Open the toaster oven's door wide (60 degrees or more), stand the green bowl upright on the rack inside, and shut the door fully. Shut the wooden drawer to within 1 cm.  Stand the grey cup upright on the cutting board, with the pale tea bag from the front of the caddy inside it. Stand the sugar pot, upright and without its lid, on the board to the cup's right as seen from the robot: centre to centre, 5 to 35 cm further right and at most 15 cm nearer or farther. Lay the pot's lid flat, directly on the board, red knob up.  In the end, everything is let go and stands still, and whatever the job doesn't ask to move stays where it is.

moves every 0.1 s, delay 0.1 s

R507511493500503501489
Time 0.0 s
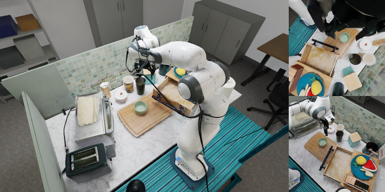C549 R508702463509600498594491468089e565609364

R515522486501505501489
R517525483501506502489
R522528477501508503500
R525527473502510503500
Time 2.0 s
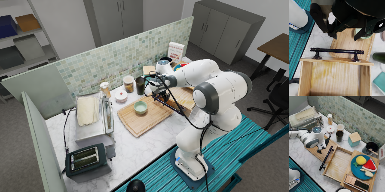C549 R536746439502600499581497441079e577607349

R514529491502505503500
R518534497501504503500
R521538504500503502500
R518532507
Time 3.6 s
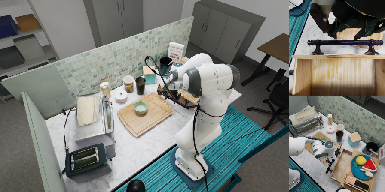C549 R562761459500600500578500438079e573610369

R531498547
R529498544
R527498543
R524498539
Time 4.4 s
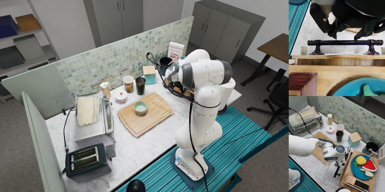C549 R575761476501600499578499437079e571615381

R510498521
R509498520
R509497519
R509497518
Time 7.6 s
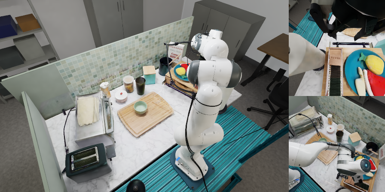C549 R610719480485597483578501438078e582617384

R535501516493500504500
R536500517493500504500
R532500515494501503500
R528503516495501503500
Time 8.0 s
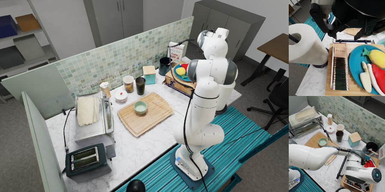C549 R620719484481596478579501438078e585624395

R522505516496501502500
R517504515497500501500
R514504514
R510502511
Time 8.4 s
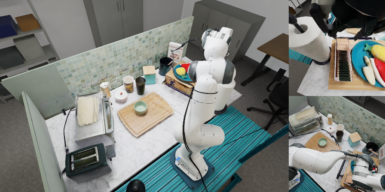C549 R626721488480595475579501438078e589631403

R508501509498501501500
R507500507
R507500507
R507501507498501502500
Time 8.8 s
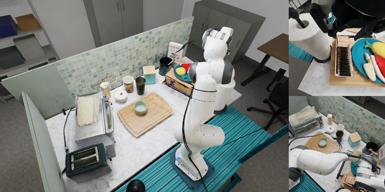C549 R629721491480595475579500438078e591636406

R505501506
R503501504
R502500503
hold
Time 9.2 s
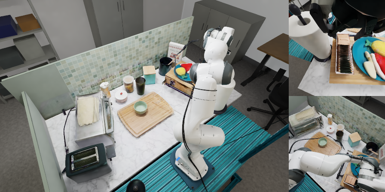C549 R631722492479594474579500438078e593639409

R498497501
R497497500
R497498499
R498499499
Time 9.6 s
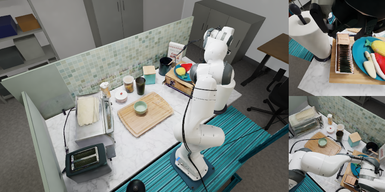C549 R631722492479594473579500439078e594639409

hold
hold
hold
hold
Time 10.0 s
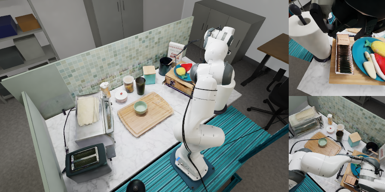C549 R630722492478594473579501438078e594640409

hold
hold
hold
hold
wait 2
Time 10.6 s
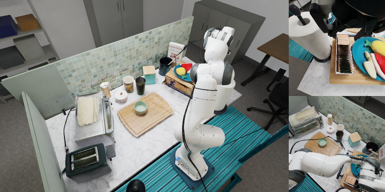C549 R630722492478594473578500438078e594640409

R501506500
R501512500
R501516500
R501518500
R501517501
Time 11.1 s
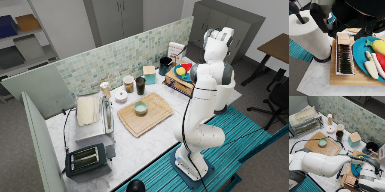C549 R631724492478594472578500438078e594641410

R501516500
R501514499
R500513499
R500512499
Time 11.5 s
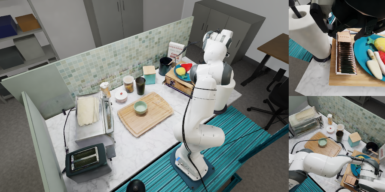C549 R631728492478594472578499437078e594642411

R500509499
R500507499
R499505499
R499504499
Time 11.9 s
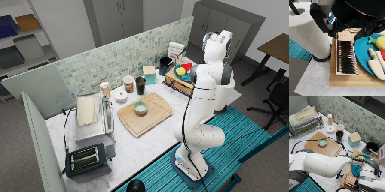C549 R631729492478594472578499437078e594642411

R499504499
R499503498
R498500497
R498498497
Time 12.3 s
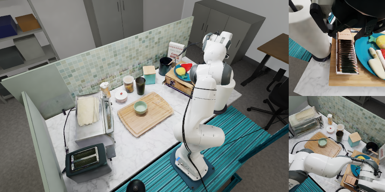C549 R632732493478594473577499437078e594642411

R498496497
R498495498
R499497498
R499499499
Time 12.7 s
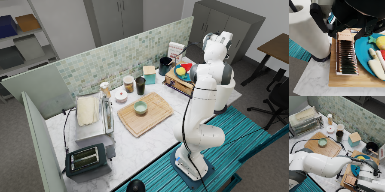C549 R631730492478594473578501437078e594641410

hold
R502502500
R502502500
R503501500
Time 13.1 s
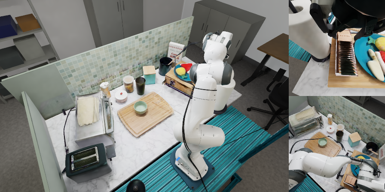C549 R631730492478594474578501437078e594640410

R503501501
R503501501
R503501501
R503501501
R503501501
R502501501
R502501501
R502501501
R502501501
R502501501500500499474
R502500501500500499474
R501500501500500499475
R501499500500500500490
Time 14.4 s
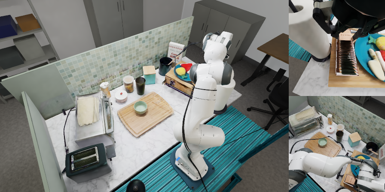C549 R631730492478594474578501437063e594640410

R500500500499500500490
R500500500500500500490
hold
hold
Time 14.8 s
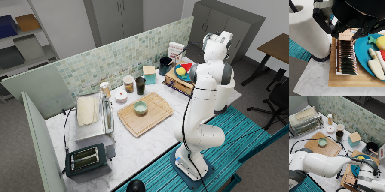C549 R631730492478594474578501437063e594640409

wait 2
R499485499
R499470499
R483461493
R469456488
R456466483
R448476477
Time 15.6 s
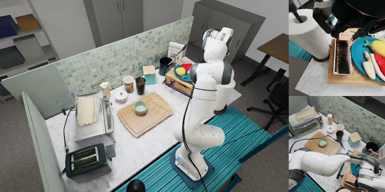C549 R626720493479594475579502439063e592637407

R445487472
R457494474499503499490
R459499474501503497490
R458500474503504496490
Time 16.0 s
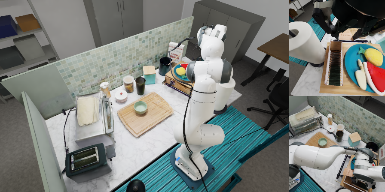C549 R613717489480594474580500439063e585629401

R452501472504504495490
R459499473504504496490
R456500472506504495490
R456501471508505493490
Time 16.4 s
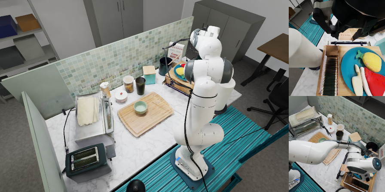C549 R603718486484596478579499438063e580621392

R451504470509506491490
R457503471507505493490
R455503470508504493490
R456504471510504492490
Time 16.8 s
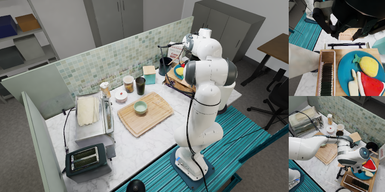C549 R592719482492599485576497435063e577614380

R453506471512505490490
R460504473509504492490
R457504471510504492490
R458504472511505491490
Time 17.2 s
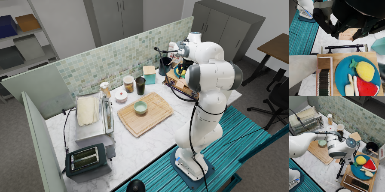C549 R580721479501600494574495433063e577610369

R455505472513505489490
R462504474510504492490
R461503473510504492490
R462503475511504491490
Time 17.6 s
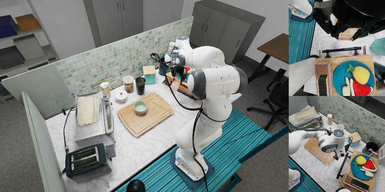C549 R569723475511599503571494430063e576608360

R459504475513505489490
R465504477511504492490
R463504475511503492490
R464503476512504491490
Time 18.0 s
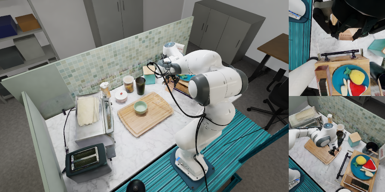C549 R558725471521597512568494427063e575607356

R460503476513504489490
R467502478511503492490
R465503478511503492490
R467503479512504491490
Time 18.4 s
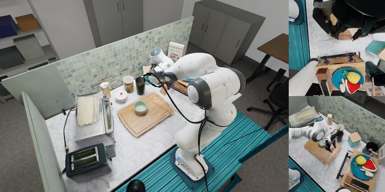C549 R546727467531593520566494425063e573607354

R464504478513505490490
R471504480510504491490
R469508480508503492490
R469511483508503492490
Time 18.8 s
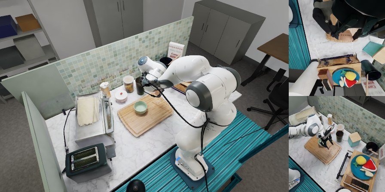C549 R537728463539588528563497422063e570607354

R464513483509504491490
R470510487507503493490
R466512488506503494490
R465513490505502495490
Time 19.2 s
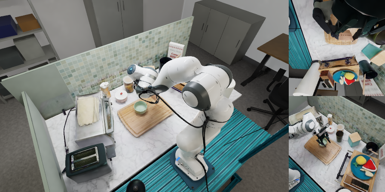C549 R526732457545583532561497421063e565608357

R465514490505502496490
R469513491504502496490
R473512491503502497490
R477510493503501498490
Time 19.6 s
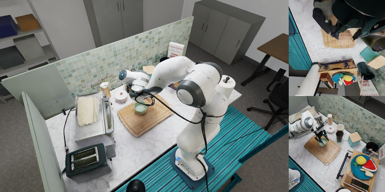C549 R517736454548581533560497420063e560610362

R480509494503501499490
R483507494503501499490
R486505494503501499490
R488504494503501498490
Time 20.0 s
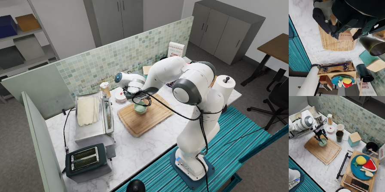C549 R511739453548581533560497420063e557612366

R490503494503501498490
R490503494503501499490
R490503495503501499490
R491502495503501499490
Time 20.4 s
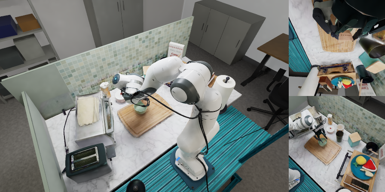C549 R509741452549581533560497420063e555613367

R494500496503501499490
R496499496503500499490
R498498497503500499490
R499498496503500499490
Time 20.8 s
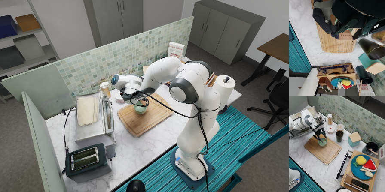C549 R507741452549581533560497420063e554613368

R499498496
R499498496
R499499496
R500499497
R502500498
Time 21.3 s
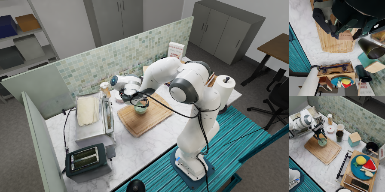C549 R506741451549580535560498420063e554613368

R503501499
R503501499
R502501499
hold
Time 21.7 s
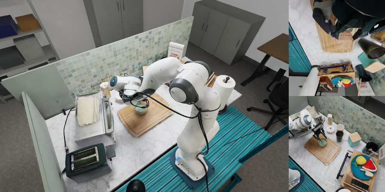C549 R507741451550579535560498420063e554613368

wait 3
R500512500
R500523500
R500531500
R499528501
